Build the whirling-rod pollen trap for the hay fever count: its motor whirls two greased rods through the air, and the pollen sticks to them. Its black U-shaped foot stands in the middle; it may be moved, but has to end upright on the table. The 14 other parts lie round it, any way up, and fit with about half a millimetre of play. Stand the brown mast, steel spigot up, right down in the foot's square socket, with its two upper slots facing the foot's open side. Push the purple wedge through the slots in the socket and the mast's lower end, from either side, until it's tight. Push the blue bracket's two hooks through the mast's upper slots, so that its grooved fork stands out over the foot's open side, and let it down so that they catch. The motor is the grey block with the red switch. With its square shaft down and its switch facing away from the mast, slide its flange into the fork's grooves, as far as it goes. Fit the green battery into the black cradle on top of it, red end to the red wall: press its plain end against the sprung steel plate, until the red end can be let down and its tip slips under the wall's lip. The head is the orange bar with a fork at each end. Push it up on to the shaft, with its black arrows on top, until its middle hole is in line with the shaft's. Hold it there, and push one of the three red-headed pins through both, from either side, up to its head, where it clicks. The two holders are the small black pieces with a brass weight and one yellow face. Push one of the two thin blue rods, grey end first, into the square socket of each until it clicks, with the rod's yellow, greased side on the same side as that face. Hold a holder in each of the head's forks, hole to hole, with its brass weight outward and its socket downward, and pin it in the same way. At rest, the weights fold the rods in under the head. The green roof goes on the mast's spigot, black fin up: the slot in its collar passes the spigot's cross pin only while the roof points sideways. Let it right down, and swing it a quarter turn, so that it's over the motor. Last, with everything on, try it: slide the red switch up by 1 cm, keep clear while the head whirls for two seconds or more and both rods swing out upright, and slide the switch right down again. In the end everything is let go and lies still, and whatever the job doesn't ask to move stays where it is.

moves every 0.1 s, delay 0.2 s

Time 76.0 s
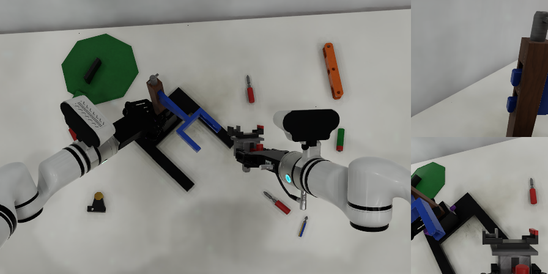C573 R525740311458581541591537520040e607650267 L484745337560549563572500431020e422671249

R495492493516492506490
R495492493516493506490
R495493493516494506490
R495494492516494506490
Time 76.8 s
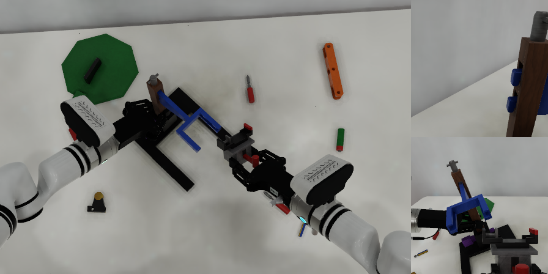C573 R520732308437548561577529557040e609670226 L484745337560549563572500431020e422671249

R489492493517497507490
R488491494517497507490e462516483
R486491495517498507490e470513498
R489488500518499507490
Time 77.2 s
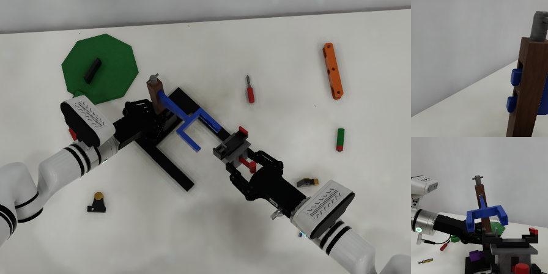C573 R519730306431530566572517567040e594678209 L484745337560549563572500431020e422671249

R489489501518499507490
R487488501519499506490
R489491501511499505490
R492493500503499504490e499502510
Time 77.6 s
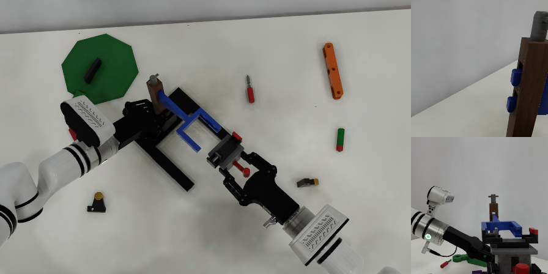C573 R515727305428506569570500572040e582683211 L484745337560549563572500431020e422671249

R498496501e504500503
R502499502
R501499502
R500498501
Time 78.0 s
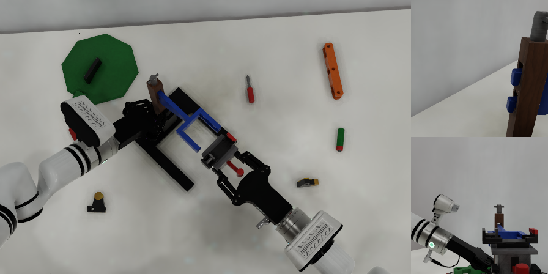C573 R512726305428499569569498572040e579685216 L484745337560549563572500431020e422671249

hold
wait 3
R499499501499500499490
R499498502
R500500502
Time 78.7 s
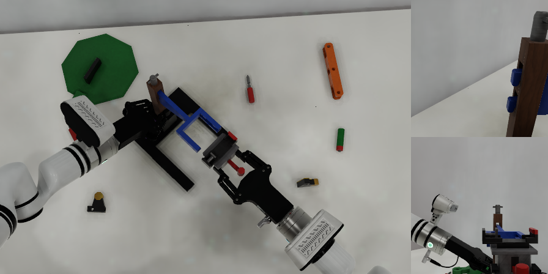C573 R513726305428499569569498572040e579685216 L484745337560549563572500431020e422671249

R499500502498501499490
R496500503
R496500503e507499504
R496501504e508499508
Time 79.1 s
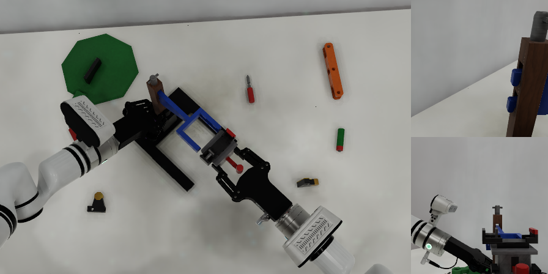C573 R512725306428500569569498572040e580685215 L484745337560549563572500431020e422671249

R498501506
R495501508
R490501508
R489500509
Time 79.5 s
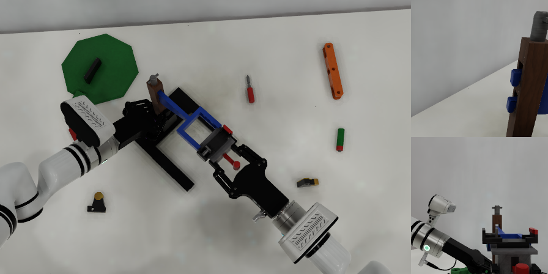C573 R510725308428501570570499572040e582685217 L484745337560549563572500431020e422671249

R490500509
R494500506e503500510
R495500505e505500510
R496501506
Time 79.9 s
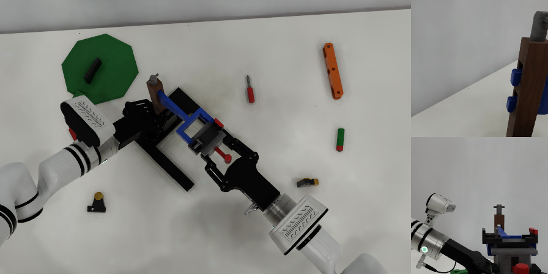C573 R506725311428500570570498572040e580685220 L484745337560549563572500431020e422671249

R495501506
R495501503
R496500503
R497501503
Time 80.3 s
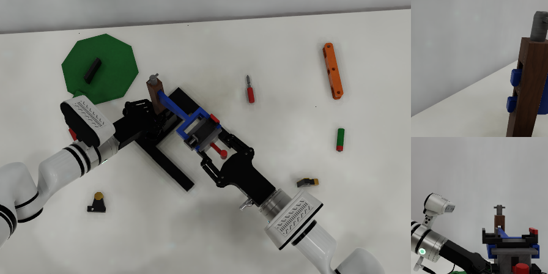C573 R505725313428501570570498572040e581685222 L484745337560549563572499431020e422671249

R497501503e502500508
R497500503e503499508
R498501503
R498501503
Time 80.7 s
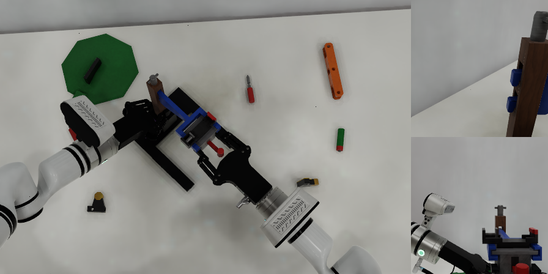C573 R504725314428500570570498572040e581686224 L484745337560549563572499431020e422671249

R498501501
hold
hold
hold
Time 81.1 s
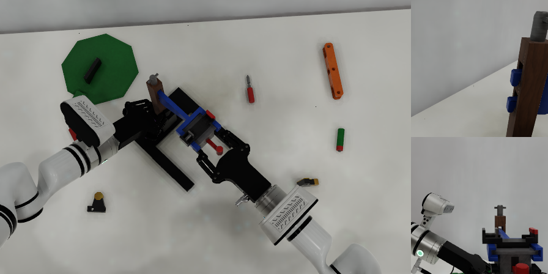C573 R503725314428500570570498572040e581685225 L484745337560549563572499431020e422671249

R500500500500500500514
R500500500500500500509
R506500495500500500507
R512500489
R517502486
R517503485e517495493
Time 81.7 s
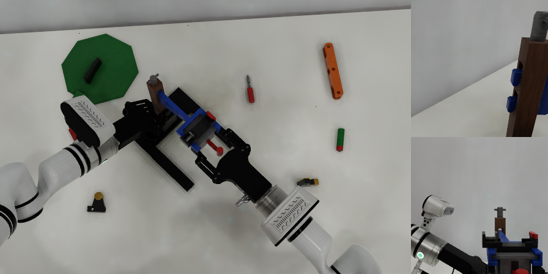C573 R504724313428500570570498572048e582685224 L484745337560549563572500431020e422671249

R513509487492500497485e524491489
R511516492484501495485
R517520493481502493490
R522523493481502493500
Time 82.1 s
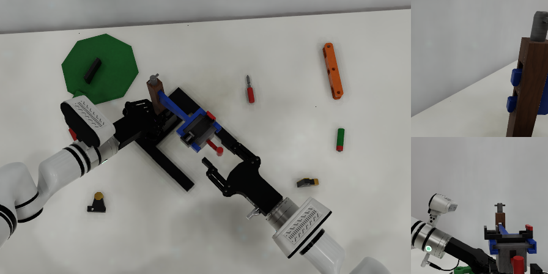C573 R508725308428506569569503572039e589683220 L484745337560549563572500431020e422671249

R527522497481502493500
R528519499482502493500
R529515501483503492500
R529514502482504492500
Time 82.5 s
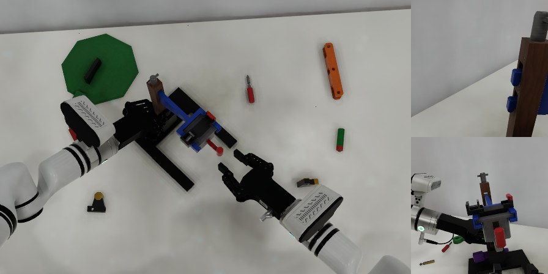C573 R516733306431530566572518567034e600677218 L484745337560549563572500431020e422671249

R529513504482504493500
R529512505483504492500
R530510506484504491500
R529508506484505492500
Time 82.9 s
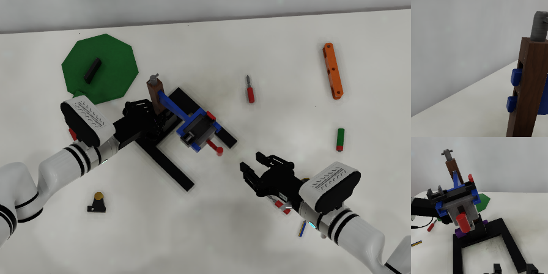C573 R527739307439552559578528556034e611669225 L484745337560549563572500431020e422671249

R530508508484506491500e512479530
R530508508484506491500e508479531
R528507507484507492500
R530506509485507491500
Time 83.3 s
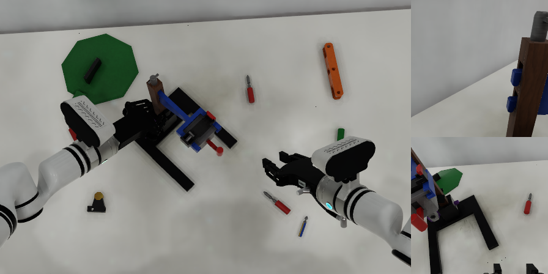C573 R538742309450571549585532541034e617660238 L484745337560549563572500431020e422671249

R530505510485508491500
R531505511485509490500
R530504511486509490500
R529504511487509490500e488489526
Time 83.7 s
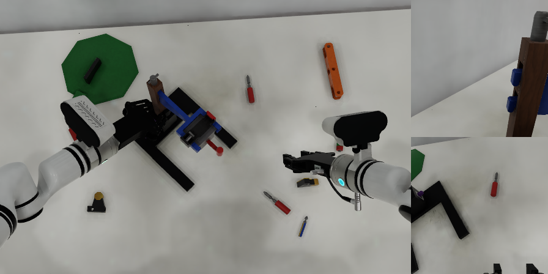C573 R549745311463586535592530523034e617651251 L484745337560549563572500431020e422671249

R530504511487509489500e485494525
R528504509487509490500
R515501506492506494500
R513501506494505494500
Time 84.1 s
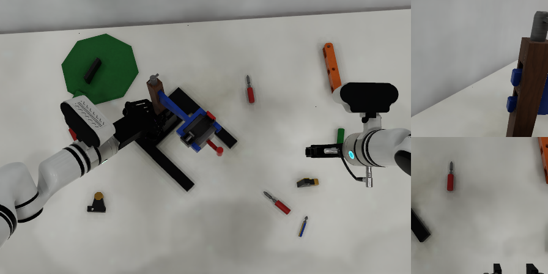C573 R561747314480596520598520506034e613647263 L484745337560549563572500431020e422671249

R516502505492506493500
R517502507493506493500
R509501505496504496500
R508501502496503496500
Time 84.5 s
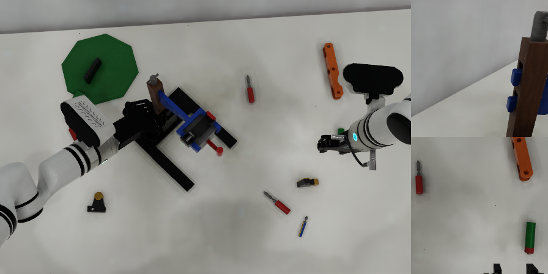C573 R567748317489599511599511496034e607645269 L484745337560549563572500431020e422671249

R510501502496503496500
R509501503496503496500
R509502502496503496500
R508501502497503496500
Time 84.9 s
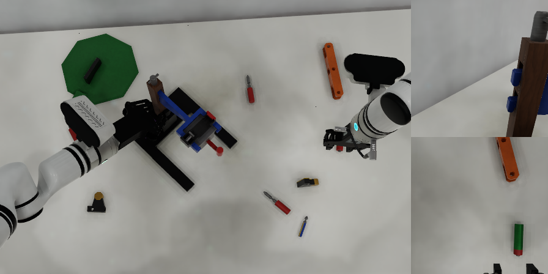C573 R571748318495600505599505490034e603645273 L484745337560549563572500431020e422671249

R508501502497504496500
R506501502497503497500
R503500501
hold
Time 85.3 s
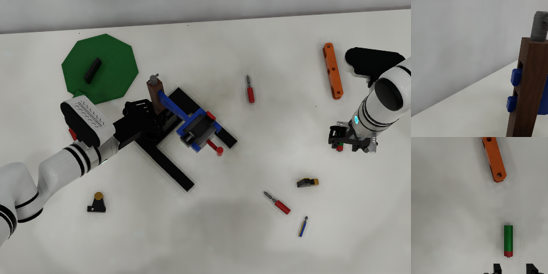C573 R573749318500600501599500486034e599645276 L484745337560549563572500431020e422671249

R503500500
R503500500
R503500500
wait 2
R502509507
R502517512
R498517512
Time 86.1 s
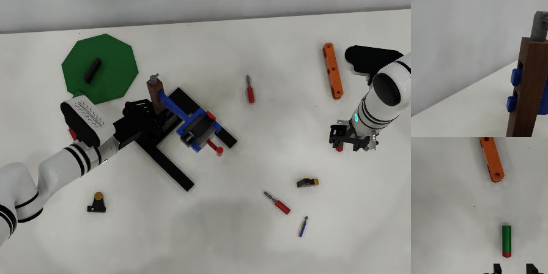C573 R574750319501600499599499485034e597646277 L484745337560549563572500431020e422671249

R496515507
R496513505
R496512503
R496508503
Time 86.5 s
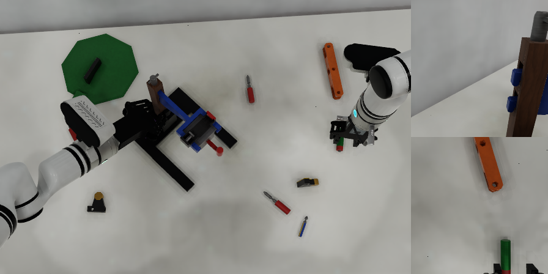C573 R576756323502600499599498485034e592649278 L484745337560549563572500431020e422671249

R497506502
R497507501
R497508501
R497508501
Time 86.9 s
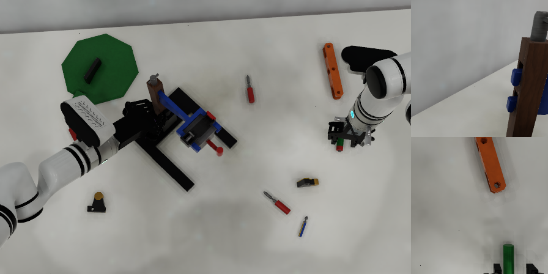C573 R576759323501600499599498485034e588651279 L484745337560549563572500431020e422671249

R497506501
R497503500500500501466
R498501501501500501466
R498500501501500500480
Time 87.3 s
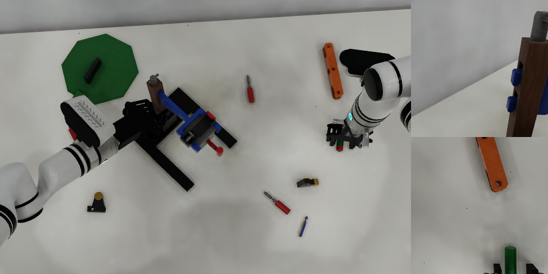C573 R575762323501600499599499485027e586653279 L484745337560549563572500431020e422671249

R499500501500500500487
R500500501500500500487
R499500500500500500487
hold
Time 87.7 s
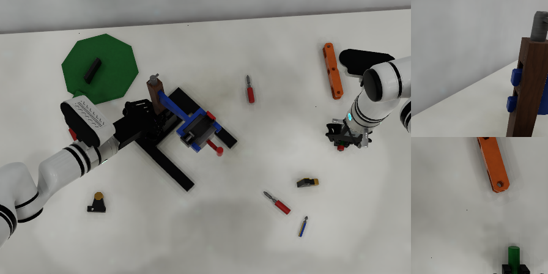C573 R575762323501600499599499485013e586653278 L484745337560549563572500431020e422671249

hold
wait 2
R500487500 L500500500500500500514
R500474500 L500500500500500500514
R502467500502492499490 L495496495500500500511
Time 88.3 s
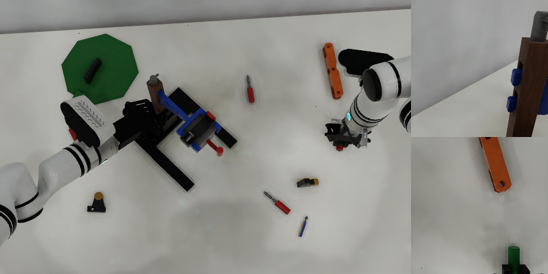C573 R574761323501600499599499485013e587652278 L484745337560549563572500431020e422671249

R503468498503484497490 L489489492
R495468496502483497490 L484490490
R488468497502486497490 L484491491
R486473499502488497490 L487493493
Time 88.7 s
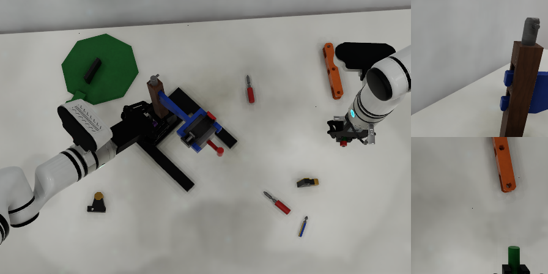C573 R573749322502600502600498499013e595645278 L483743333561549562572499430032e418670247

R484475498502488497490 L491496498
R479473497502487497490 L495498501
R479476498502488498490 L498498502
R478478499502487498490 L499498502
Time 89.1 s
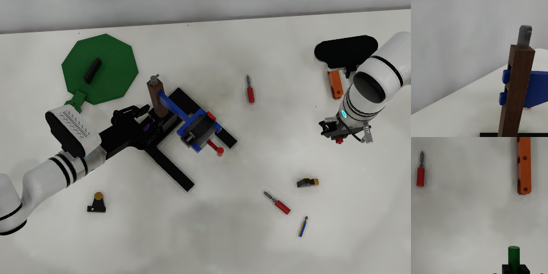C573 R567738321506600504598494516013e596639280 L479741331561549562572499431032e412669243

R477477498501486497490 L499498501
R476479498501488497490 L499498501
R474481498501488497490 L499499501
R471480496501486497490
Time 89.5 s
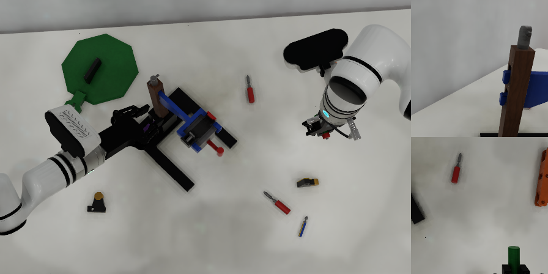C573 R558729320508599508594490533013e592634283 L479741331561549562572499431032e412669243

R473482497501487497490
R473483497501488497490
R470482497501487496490
R471484497501487497490
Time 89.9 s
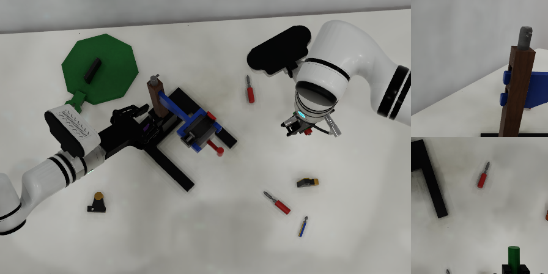C573 R549723320511599510587486547013e586630286 L479741331561549563572499431032e412669243

R470485497501487497490e474497504
R470485497500487496490e470497503
R470487497500488497490
R470488496500488497490
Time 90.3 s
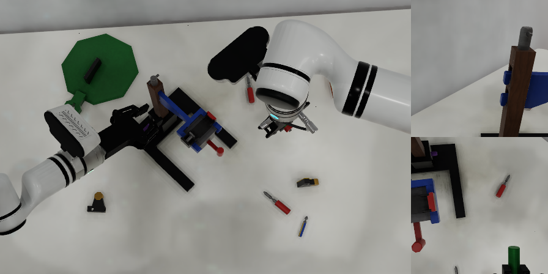C573 R537716319514598514575480563013e574627289 L479741331560549563572499431032e412669243

R467488497500487496490
R469490497500489496490
R468493497501489496490
R469495497500488496490
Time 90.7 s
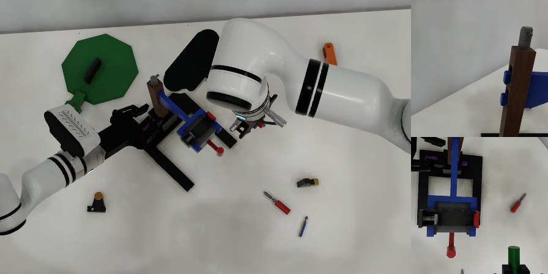C573 R524711318516597516562477575013e561625289 L479741331560549563572499431032e412669243

R470496497500489497490
R482498498500494498490
R485502498500494498490
R486504499500494497490
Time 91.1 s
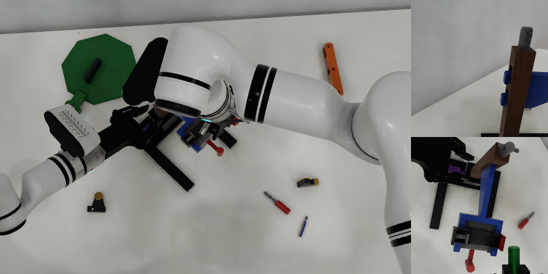C573 R513709318518596519550474583013e549624287 L479741331560549563572499431032e412669243

R485504499500494498490
R488503499500495498490
R491503500500496499490
R492503500500496499490
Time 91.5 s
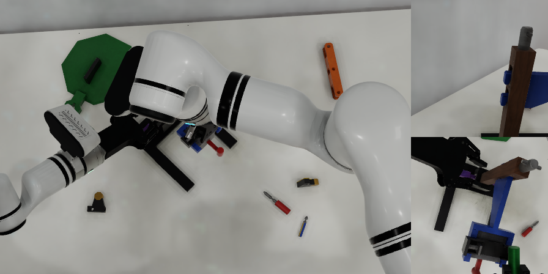C573 R509710318519596520543473586013e543624285 L479741331560549563572499431032e412669243

R492502500500497499490
R492502500500497499490
R494502500
R497501499496477495490
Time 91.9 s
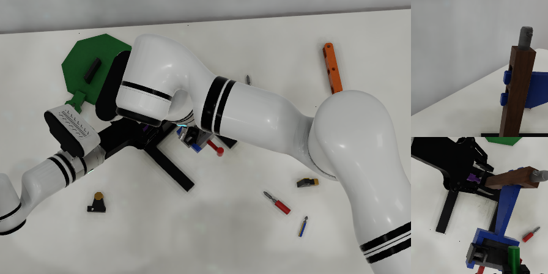C573 R505711318520596521537473589013e538625283 L479741331560549563572499431032e412669243

R499500500492455490490
R500499500490450489490
R500499501490451489490
R500499500490451489490
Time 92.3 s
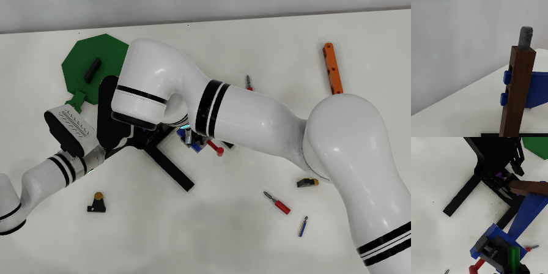C573 R504711318520595522492479598013e537625283 L479741331560549563572499431032e412669243

R500499500490450489490
R500499501495472494490
R499499501499495499490
hold
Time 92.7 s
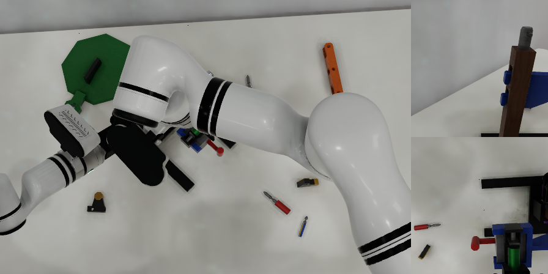C573 R505711318520596522429499571013e538624283 L479741331560549563572499431032e412669243

hold
hold
hold
hold
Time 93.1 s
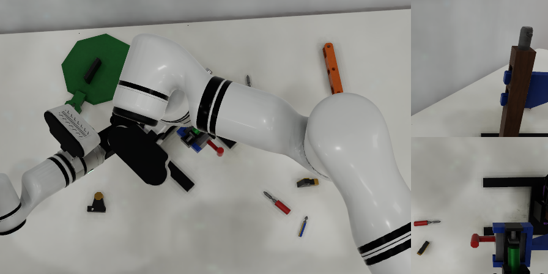C573 R505711318520596522428499569013e538624283 L479741331560549563572499431032e412669243

R499502499
R499503499500499501490
R498504499500499502490
R499504500499499502490
R498503499
R498502498
R497501497
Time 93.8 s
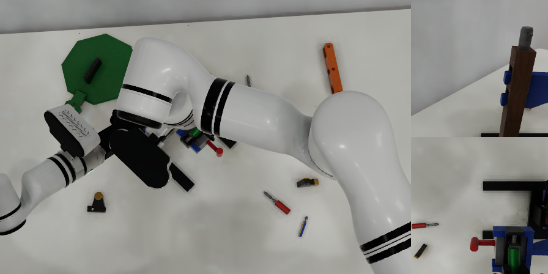C573 R504712318518596522427498568013e539625283 L479741331560549563572499431032e412669243

R496502496
R496502496
R496502496
R497501497
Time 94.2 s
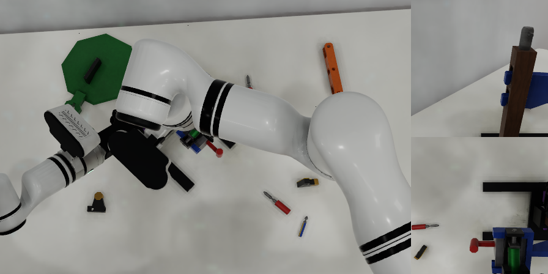C573 R503713317518596522427498568013e538625283 L479741331560549563572499431032e412669243

R497501497
R498501498
R498501498
R498501498
R498501498
R499501498
R499500499
hold
